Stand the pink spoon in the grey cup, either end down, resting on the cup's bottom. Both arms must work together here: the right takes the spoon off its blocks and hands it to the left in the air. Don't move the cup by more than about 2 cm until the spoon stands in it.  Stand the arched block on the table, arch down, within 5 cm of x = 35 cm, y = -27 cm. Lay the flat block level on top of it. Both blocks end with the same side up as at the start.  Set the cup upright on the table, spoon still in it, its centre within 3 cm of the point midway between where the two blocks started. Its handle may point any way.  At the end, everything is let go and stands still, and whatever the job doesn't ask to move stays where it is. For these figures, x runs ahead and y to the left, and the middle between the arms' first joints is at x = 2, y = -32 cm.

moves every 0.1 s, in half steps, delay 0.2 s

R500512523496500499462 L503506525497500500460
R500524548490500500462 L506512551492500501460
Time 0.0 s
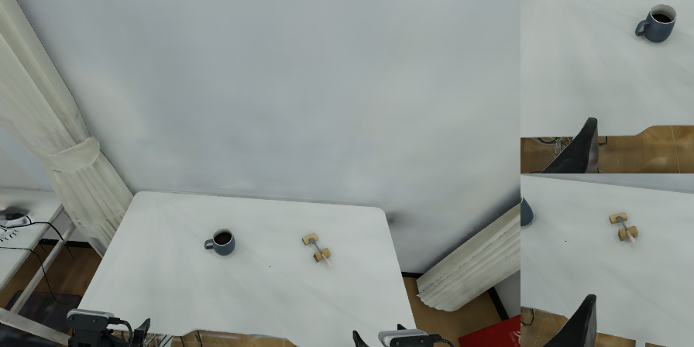C548 R568675284488564576599501514100 L423677290508568573600498491100

R500534571487500500476 L509516576489500501460
R498536583487500500495 L510516587492500501479
R499536586489498501500 L511516593492500501491
R499524566494500501500 L507510572
R501524567494500501500 L507510572494500501500
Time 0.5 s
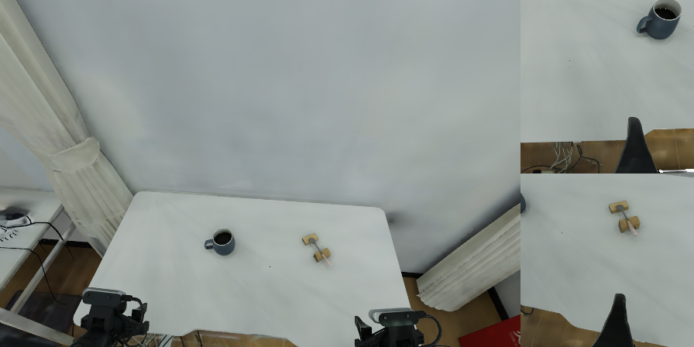C548 R568682295488572568599503514063 L425681302508574567599498490046

R501528572492500501500 L509514576492500501500
R498536583487500500500 L510516587492500501500
R498526567493500499500 L509508573496500499500
R498526567493500499500 L515504575497500500500
R500526574493500499500 L519506579496502502500
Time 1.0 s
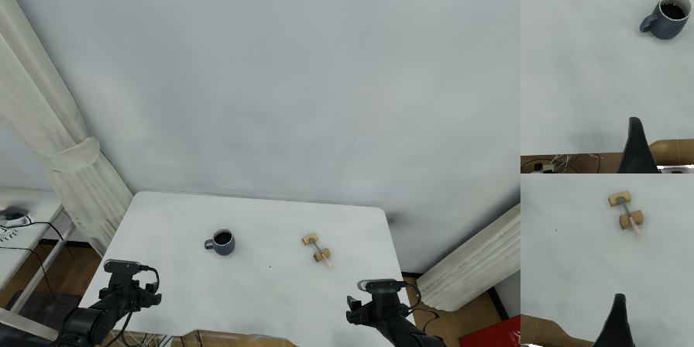C548 R568689308487578561599504515063 L427685316507580560599498490045

R500530587491500498500 L525508588494502501500
R500520571496498499500 L521504573497502500500
R499522573494498498500 L527506572496504499500
R497530574490496497500 L536510574494506501500
R496534586490494497500 L542514582493508502500
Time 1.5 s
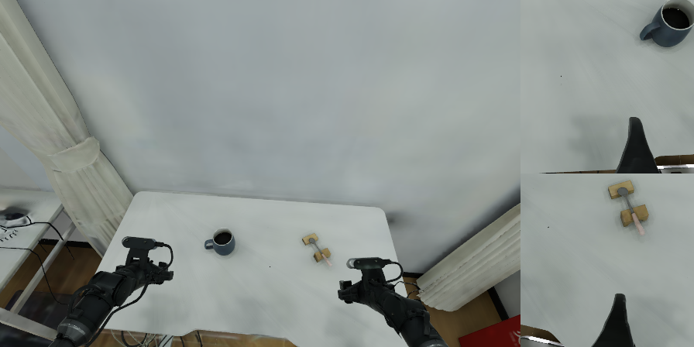C548 R567696320487584553599505515063 L430688329507584555599499488045

R497528569492494497500 L534510567496506502500
R495530568494494495500 L539510564494508501500
R493536571492492494500 L546512567494508501500
R491542579489490494500 L555516572493512502500
R495532565492492494500 L544512557494508501500
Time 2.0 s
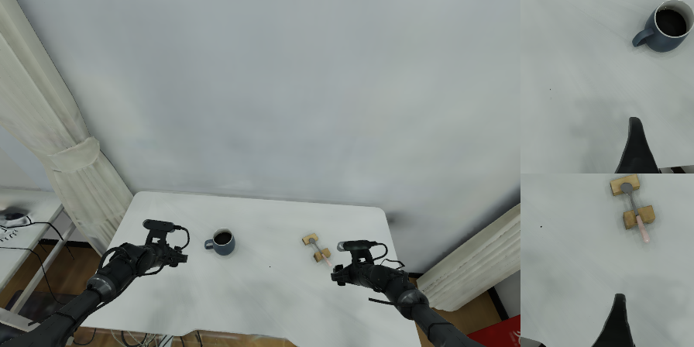C548 R566705333487589543598505518063 L438692342508588547598500483045

R495534565491490493500 L545514559494510501500
R494540566489488491500 L549516561492510501500
R491548572486486492500 L558522566490512503500
R493538553488490493500 L546518549490510503500
R493540553485490493500 L545520546490510503500
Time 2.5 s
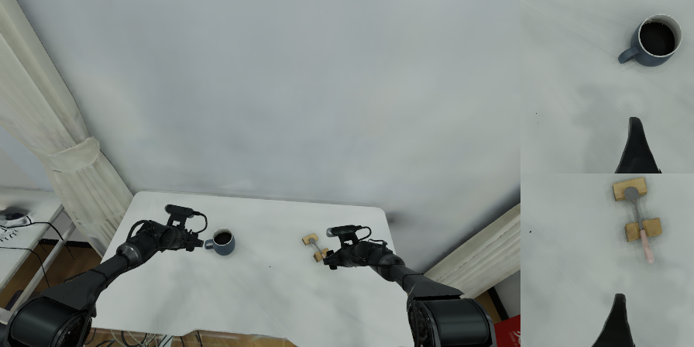C548 R564713347489593535597502525063 L447696355510590542597501476045

R493544558485490493500 L549520551488512503500
R491550567482488494500 L555522559488512503500
R493540551485490493500 L545518546489510501500
R493540551485490493500 L538516535492508501500
R493540551485490493500 L530514529492508501500
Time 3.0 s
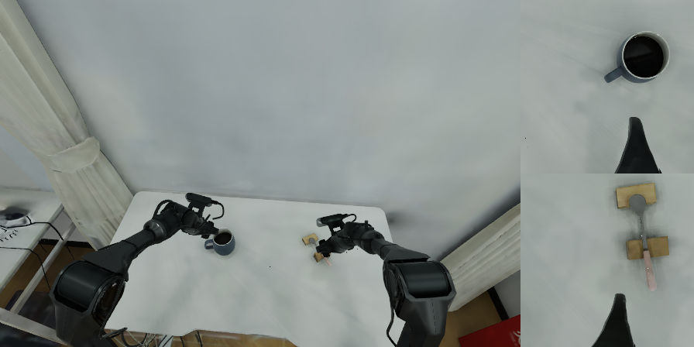C548 R562722359490596525595502532063 L456700366511593534595501469045

R495538552485490493500 L530512526493508502500
R497534543487490494500 L525510523493506502500
R498526532489492494500 L520506516494504501500
R499520524491494495500 L514504508
R498516522492496497500 L509502502
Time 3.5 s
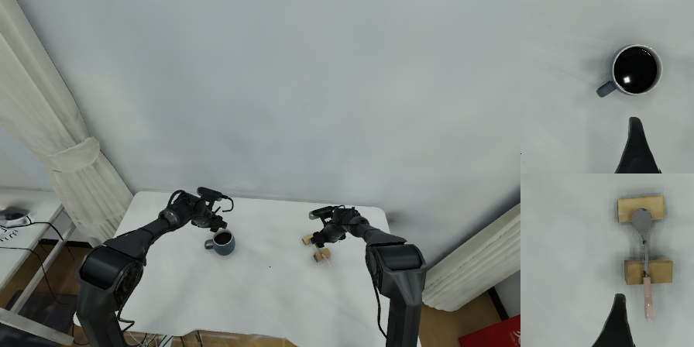C548 R561730369492598516593502537063 L461703371510595530594501465045

R498514519495496496500 L507500501
R500512516495496496500 L507500501
R500512513495496496500 L507500501
R500512513494496498500 L506500499
R500510513494496498500 L506502499
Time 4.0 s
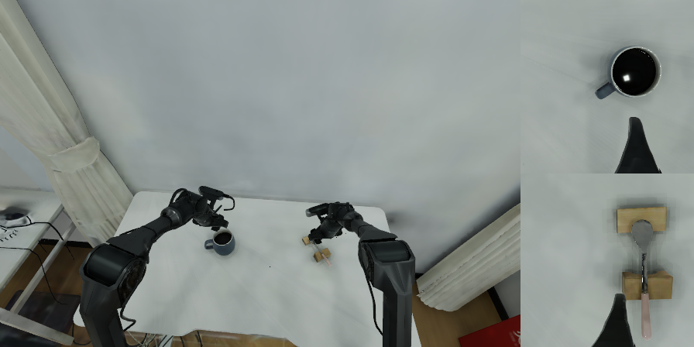C548 R560733373493599513592501540063 L461703371511595529594500465045

R500508513495496496500
R502506507
R503502502
hold
hold
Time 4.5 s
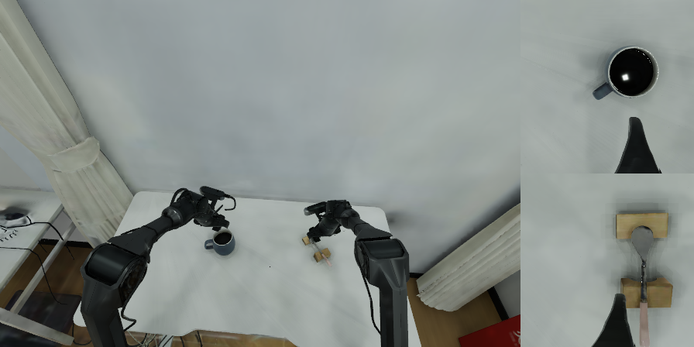C548 R560734375494599510591501541063 L462703371511595529593500465045

hold
R502518507498500499466
R501538511500500500466
R502562517500502500480
R501574518
R500564523
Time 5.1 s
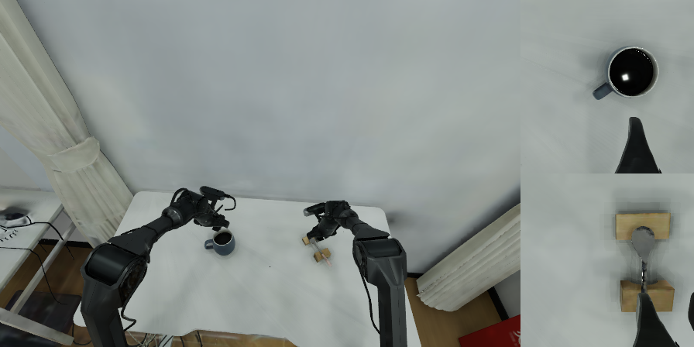C548 R560739375495600508591502541029 L462703371511595529593500465045

R501554518
R500542516
R500536513
R500526510
R501522508
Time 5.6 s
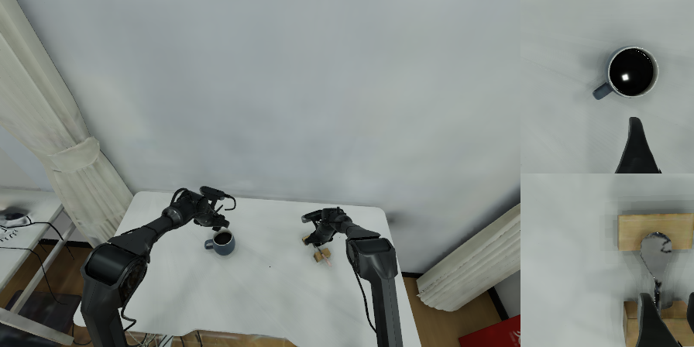C548 R560752377495600507591502541029 L462703371511595529593500465045

R501518506
R500516503
R500514503
R501518496
R502520491
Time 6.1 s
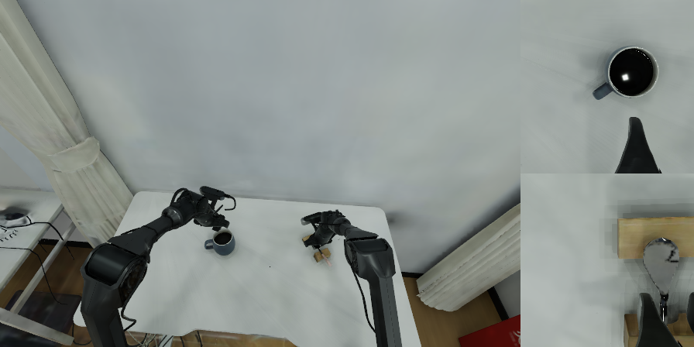C548 R560755377495599509591501541029 L462703371511595529593500465045

R501518493
R501512496502500501471
R501506498502500501471
R501504498502500501485
R501504498500500500493
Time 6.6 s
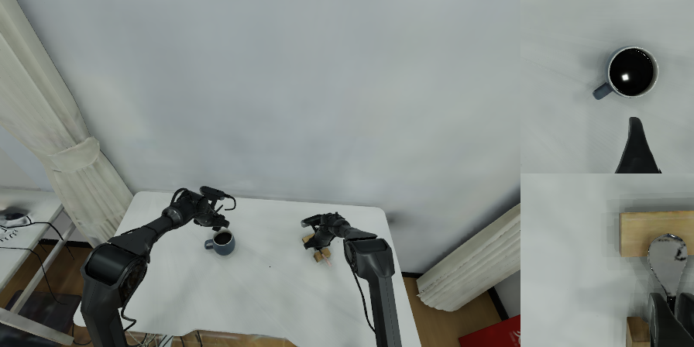C548 R560757376495599509591501541009 L462703371511595529593500465045

R501504498500500500493
R501504498502500501493
hold
hold
hold
hold
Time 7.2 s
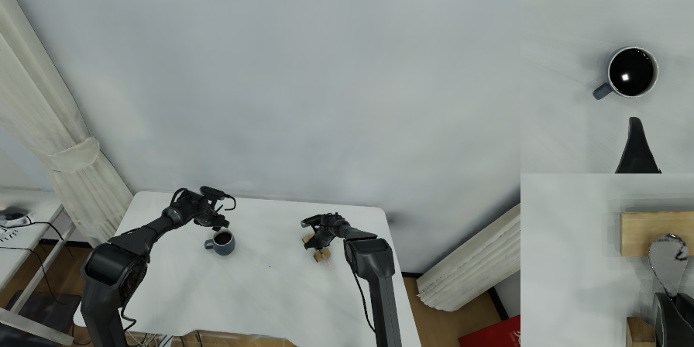C548 R560757376495599510591501541008 L462703371511595529593500465045

R500476500
R500448500
R496424492494508501493
R490402490493516502493
R490408487492518501493
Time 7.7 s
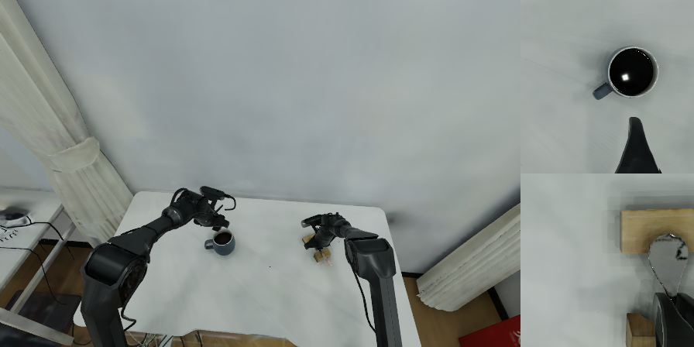C548 R560753376494599510591501541008 L462703371511595529593500465045

R483434474486528502493
R476458463481536505493
R469470455478544505493
R467472451475546506493
R466472453475548506493
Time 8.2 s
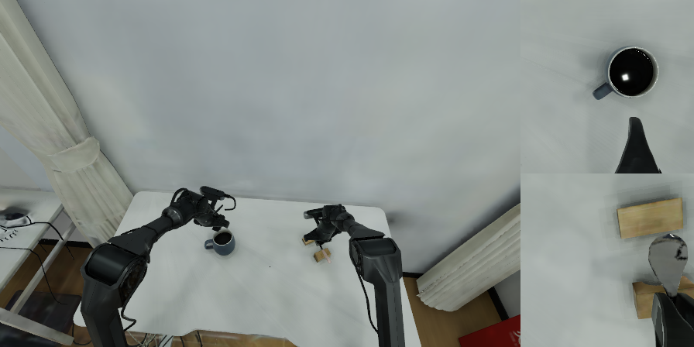C548 R558742372494600503598505521008 L462703371511595529593500465045

R464470452475548506493
R466470453477548507493 L520500488501506498500
R464470452477548507493 L541500474504512498500
R468472457478542505493 L561502459505520497500
R471474462481538505493 L571500452507522495500
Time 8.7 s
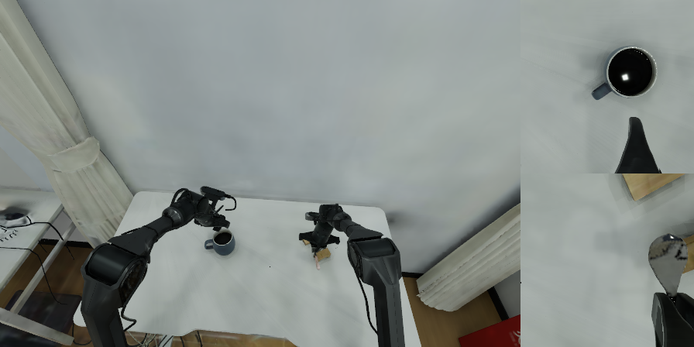C548 R552740363489599491599510487008 L464704370512595528593500462045

R473474466482534504493 L574496451509522495500
R473474466483532505493 L576494453509522495500
R473474466483530505493 L576494453509522495500
R473474466483530505493 L574494451508522493500
R480478474488522503493 L550494468508514493500
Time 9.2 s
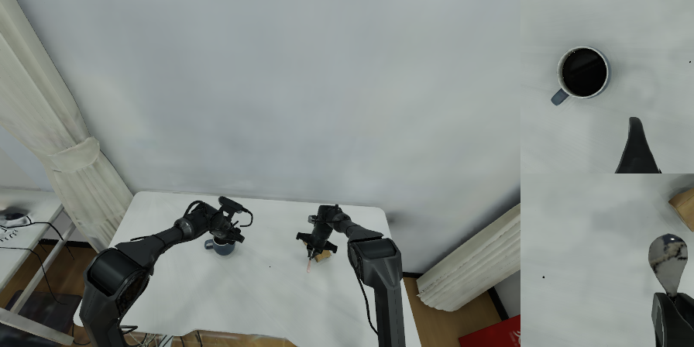C548 R548738357483597484592510462008 L480704359519594528585499447045

R480478474486522504493 L550496468508514493500
R478476473485524503493 L557496463508516493500
R475474467483528505493 L569496455508520493500
R480478474488522503493 L549494467507514495500
R480478474486520504493 L550496468507514495500
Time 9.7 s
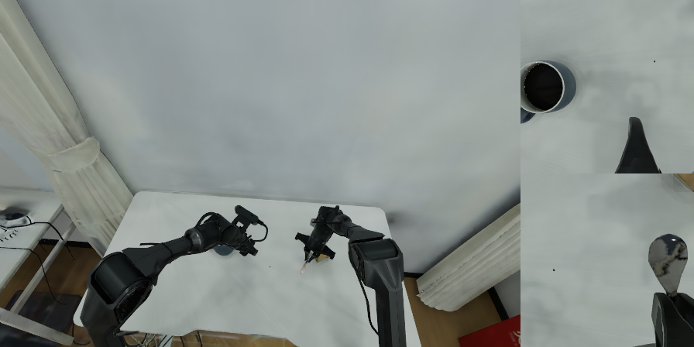C548 R545736353478595480584508446008 L493705351526592528577498436045

R478478473485522503493 L556498465507516495500
R474476469483528505493 L569498455509520495500
R480476474488522503493 L552500467507516495500
R480476474486520504493 L550504468505514497500
R479478475488520503493 L549506470505514497500
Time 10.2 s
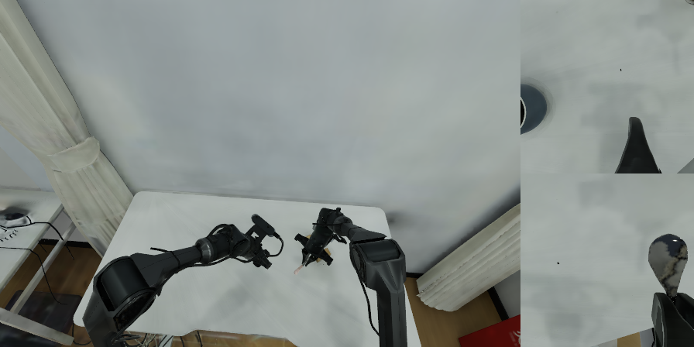C548 R542735349473593477573505432008 L505703343532590528568499427045

R479478475488520503493 L553504468505514497500
R480478477488518503493 L551498474507514495500
R484480482490514503493 L541496484505510494500
R484480485492512504493 L533496488505508494500
R486480486493510502493 L527496491504506495500
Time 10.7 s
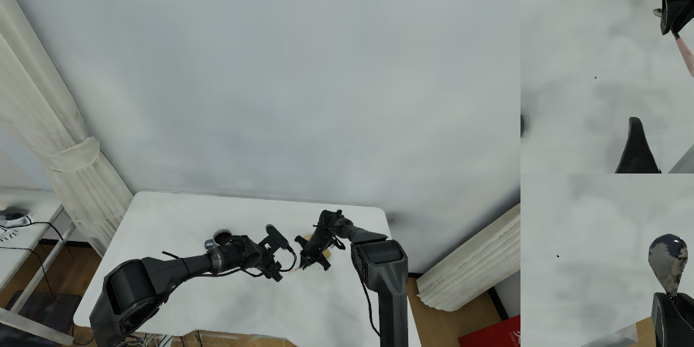C548 R540733345468591475564501423008 L513705336535590526561499421045

R487482487493508502493 L526496493505506497500
R489482489495508503493 L525494494505506497500
R489482489495506503493 L522496495504504495500
R489482491496506502493 L521496496504504495500
R491484493496506502493 L522496497504504495500
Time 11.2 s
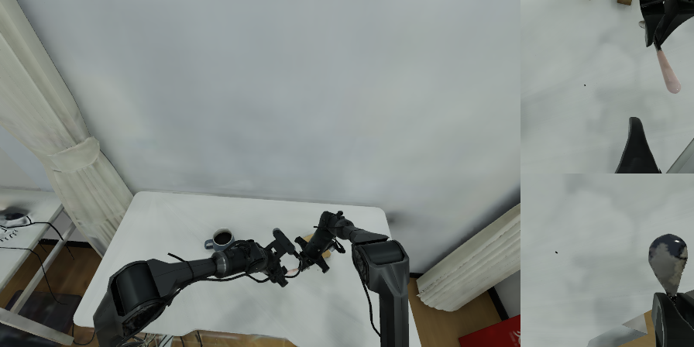C548 R538733343466590474560499420008 L517705334537590526558500418045

R491484493497504500493 L520496498504504495500
R491486495 L514494501
R491486498 L510494503
R493486499 L508494503
R493486499 L508496503
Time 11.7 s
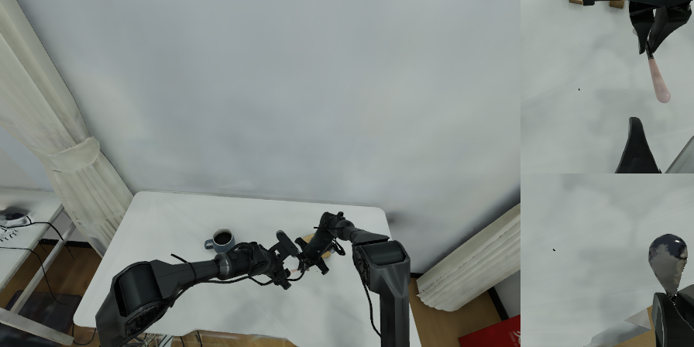C548 R538732342465590473558498418008 L519705333538589525556500417045

R493486499 L506496505
R496488499 L505496504
R497490498 L503498502
R497494498
R500496497
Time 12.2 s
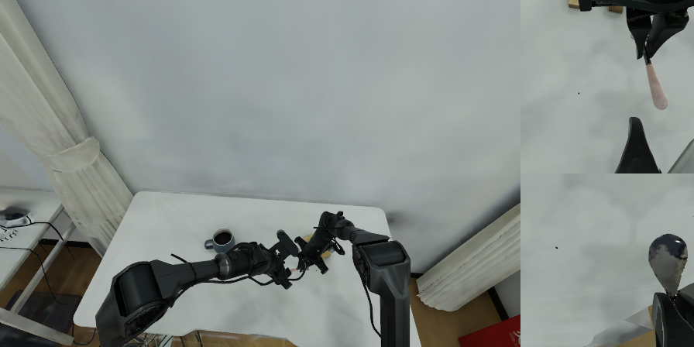C548 R537731343465590474557499418008 L520705333539588526556500417045

hold
hold
hold
hold
hold
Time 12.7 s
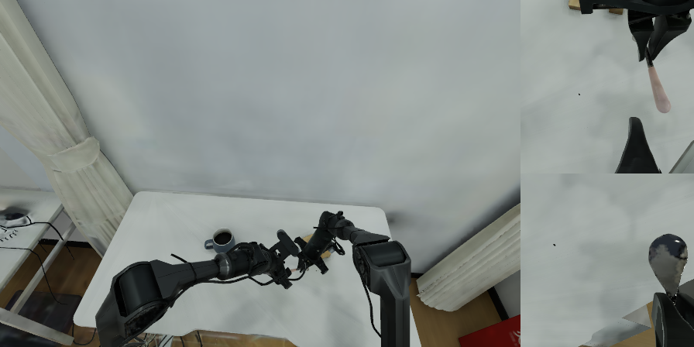C548 R537731342465590473557498418008 L520705333539588526556500417045

L510516500500500500489
L519532502500500500489
L519528502500498500494
L518530504
L516526505
L518526506
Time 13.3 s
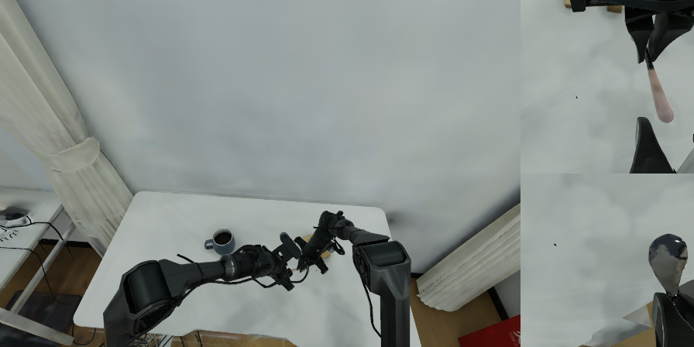C548 R537731342465590473557498418008 L522709333538589526555501417035

L513524506
L510516503
L509512505
L509510505
L509512505
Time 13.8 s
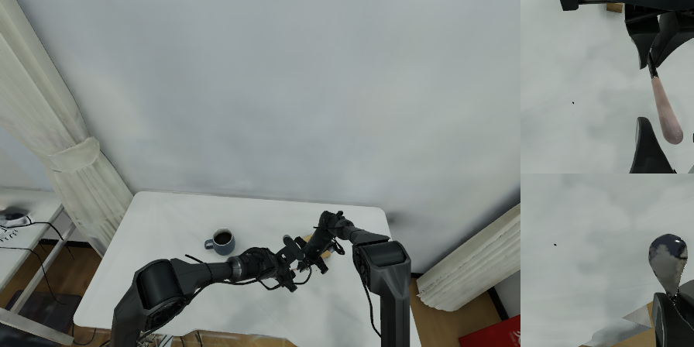C548 R537731342465590473557498418008 L524714334538588526556501417035

L509514505
L506512505
L505506504498498499465
L503502502498498499465
L502500501498500499480
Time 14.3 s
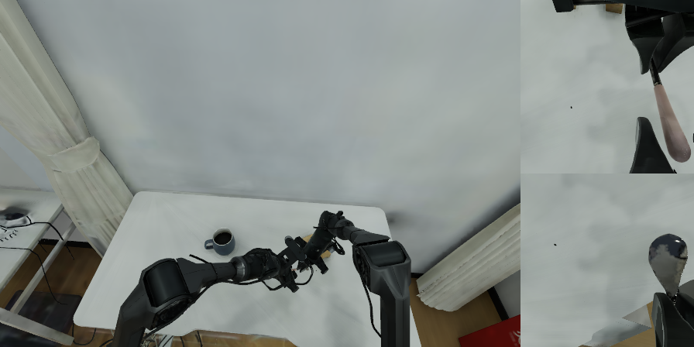C548 R537731342465590473557498418008 L526717335538588526556501417021

L500498503500500500488
L500498503500498500489
L500498503498498499488
hold
hold
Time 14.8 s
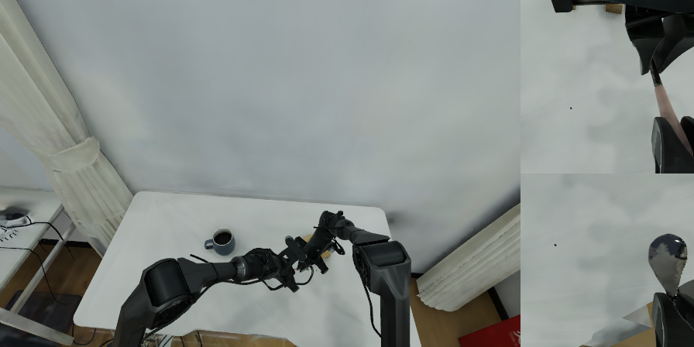C548 R537731342465590473557498418008 L526717335539588526555501417012

hold
hold
R497500500500500500529
R498500499500500500529
R498500499500500500521
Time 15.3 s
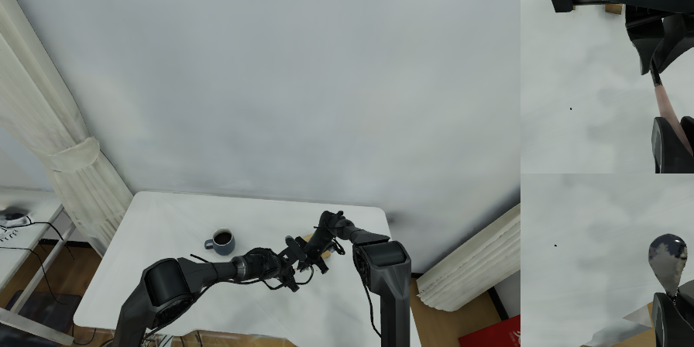C548 R537731342465590473557498418015 L526717335539588526555500417012

L496502499
L496502499
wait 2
R509480507
R520458513
R533454523506486499540 L481490488
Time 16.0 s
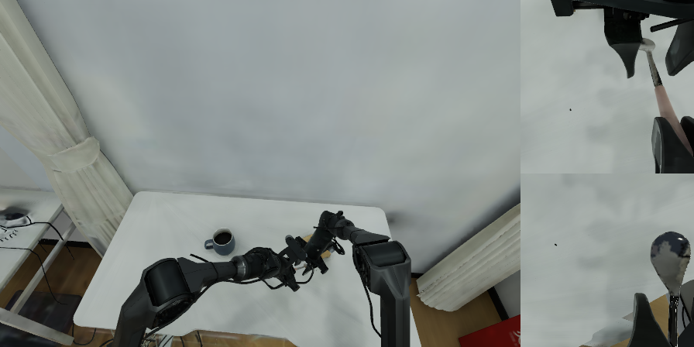C548 R537730342465590473557498418036 L527717335539588526556500417012

R545464530511472496540 L463476479
R546488526515466494534 L440470489499494502490
R539506521515462494515 L429466505498488503490
R533516516513466493505 L426470516495484503490
R530520516512468494500 L422480531492480507490
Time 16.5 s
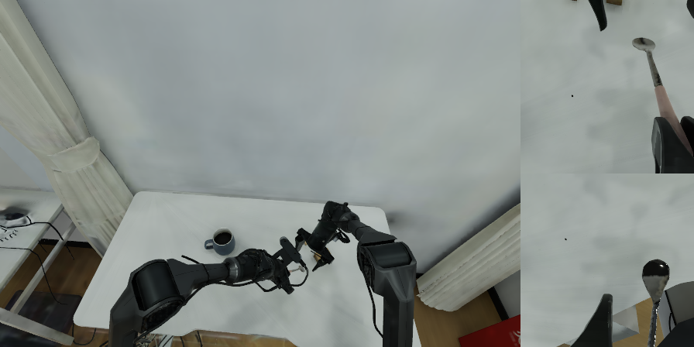C548 R542723347468591475569504427084 L519713333538589526557500418012

R532524515511470493500 L420488536491480508490
R532526518513468493500 L419494541491480508490
R526522515509478495500 L443496527492488507490
R525522520512478494500 L446496526492488507490
R525522523512476494500 L440496531492486507490
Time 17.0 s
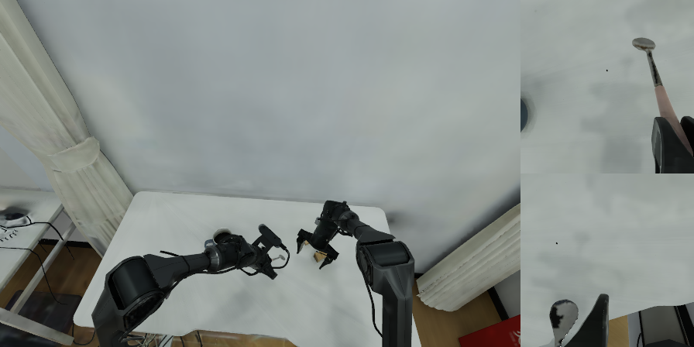C548 R546726349476594475582507443084 L504710342531591527569498428012

R529526525515472494500 L431492540492482507490
R525522520512478494500 L448490530493486505490
R525522520512478494500 L450490532493486505490
R527522521514476496500 L446486536493484505490
R530526524515470494500 L436484546493482505490
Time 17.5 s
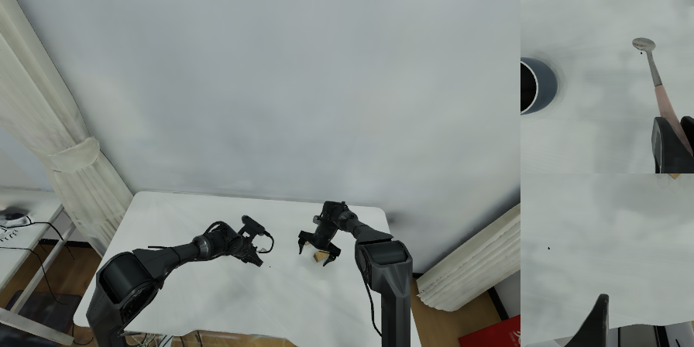C548 R548728352480596478590508456084 L492710348523594525577498436012

R525522520511478496500 L453486534496488505490
R525522520512478494500 L451488533495488503490
R527522521514476496500 L446488536493486505490
R529524525515472494500 L435488543492482507490
R525522520511478496500 L451492533493486505490
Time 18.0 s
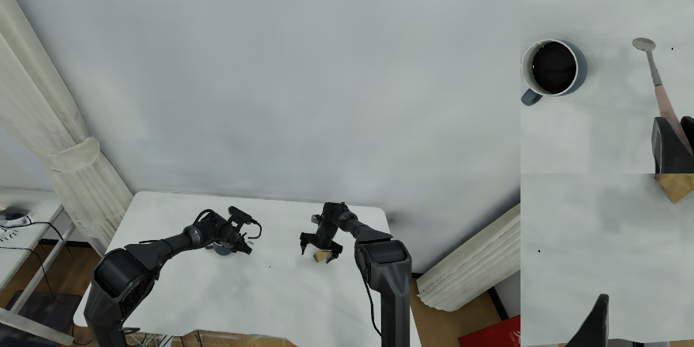C548 R551730354485597482596510472084 L481708356518595524584498446012

R528524517509478495500 L450496532492486507490
R528524519512474494500 L444498535489486507490
R531526522515470494500 L437498542489484507490
R534530524518464494500 L434498542489482507490
R535532523519462492500 L442498535492484507490
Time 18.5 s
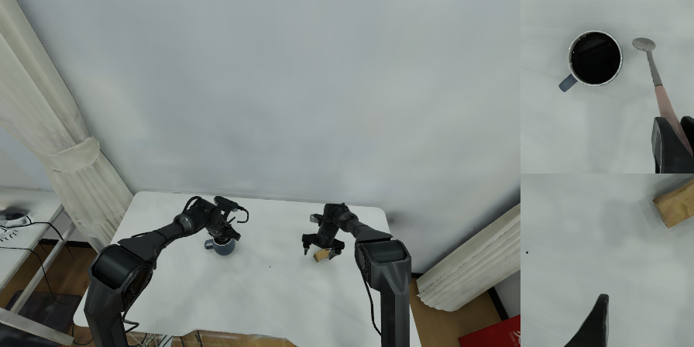C548 R555733358489599488599510489084 L469707364511597522590499457012

R532528518513470493500 L461498523493490505490
R532530520515466494500 L480500510495496503490
R532530520515464494500 L493502502
R530528516512470494500
R527526514512474494500
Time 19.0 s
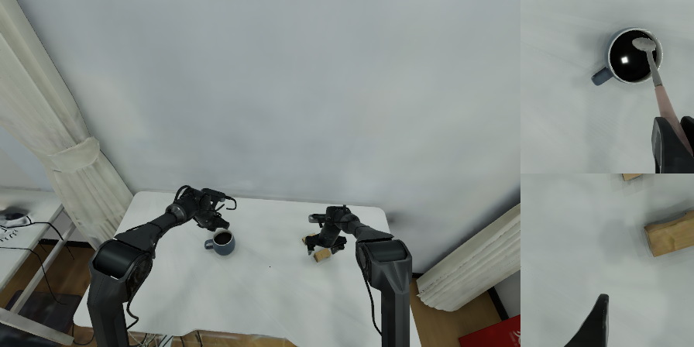C548 R559736362492600496599508513084 L461706369508598519594500465012

R526524513511476493500
R526524513511476493500
R524524514509476495500
R521520509508484496500
R519520508508484496500
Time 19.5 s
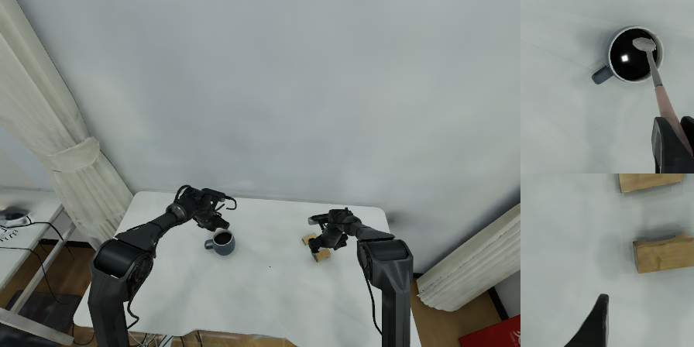C548 R562739364494600502596505529084 L461706369507598518594500465012

R519520508508484496500
R520518510508482496500
R517516508505488497500
R513514503502492497500
R510514500
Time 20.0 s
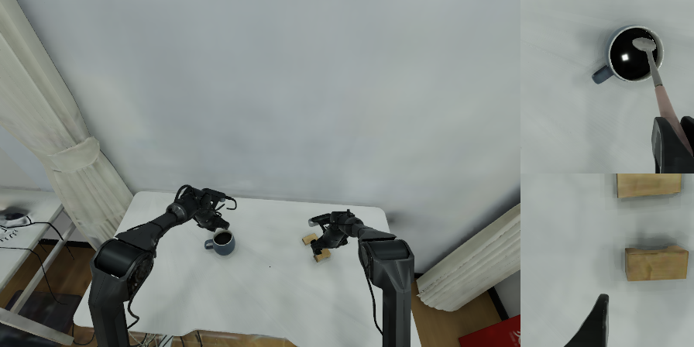C548 R564740366495600506592503538084 L461707369507598518594500465012

R510514500
R510512500
R510510500
R506506499
R503504500
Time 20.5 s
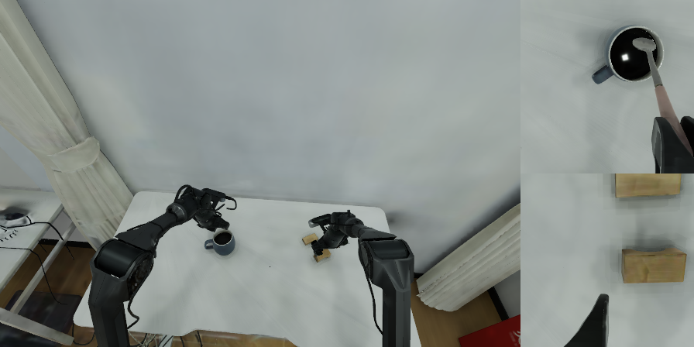C548 R565742366495600506592502539084 L461707369507598518594500465012

hold
hold
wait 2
R498520509 L499524502
R496540518 L497548500
R495562526 L496574502
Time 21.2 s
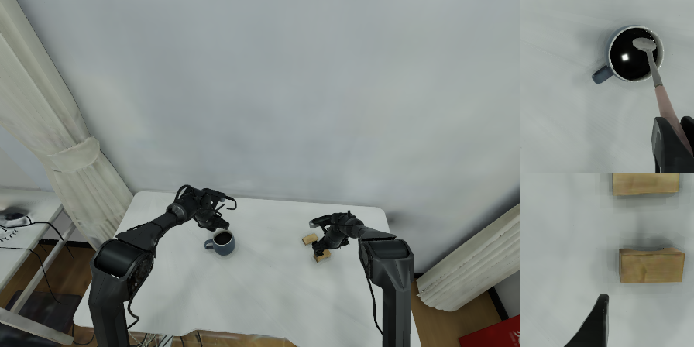C548 R565743366496600506592502540084 L461707369507598518594500465012

R492570532 L496590502
R492552529 L496572502
R494538521 L496566502
R493528515 L495566503
R493522515 L493564502
